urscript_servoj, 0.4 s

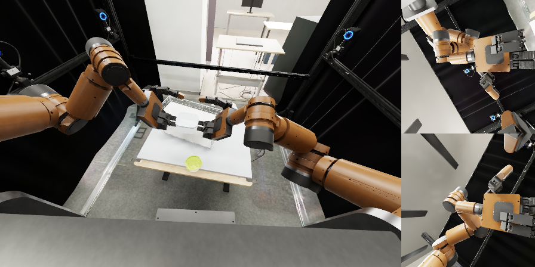R joints 154 -98 39 81 26 -93 1, 599 12 404, 28 89 37, 20 -43 88, 150, tips -96 -45 167, -186 -206 106, -164 -229 95, -37 -90 43, -19 -109 36. L joints -143 -70 -71 99 -35 -114 44, 612 95 406, 13 -99 7, -25 -10 -96, 151, tips -94 46 167, -187 207 102, -165 232 93, -37 90 43, -18 109 35. Torso joints 518. Base. Head 0 50. Camera 96 -4 835, 64 0 -77, 4 -100 3
servoj([2.6832, -1.7191, 0.6877, 1.4167, 0.4484, -1.6172, 0.0121]) # right
rq_move(0) # right
set_thumb([-0.096, -0.045, 0.167]) # right
set_index([-0.186, -0.206, 0.106]) # right
set_middle([-0.164, -0.229, 0.095]) # right
set_ring([-0.037, -0.090, 0.043]) # right
set_little([-0.019, -0.109, 0.036]) # right
servoj([-2.4981, -1.2138, -1.2321, 1.7226, -0.6172, -1.9975, 0.7736]) # left
rq_move(0) # left
set_thumb([-0.094, 0.046, 0.167]) # left
set_index([-0.187, 0.207, 0.102]) # left
set_middle([-0.165, 0.232, 0.093]) # left
set_ring([-0.037, 0.090, 0.043]) # left
set_little([-0.018, 0.109, 0.035]) # left
set_torso([0.518])
set_base([0.000, 0.000, 0.0000])
set_head([-0.0001, 0.8699])

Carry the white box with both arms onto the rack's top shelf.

set_thumb([-0.095, -0.045, 0.167]) # right
set_middle([-0.164, -0.229, 0.094]) # right
set_middle([-0.165, 0.232, 0.094]) # left
set_little([-0.019, 0.109, 0.034]) # left
set_base([0.019, 0.004, 0.0300])
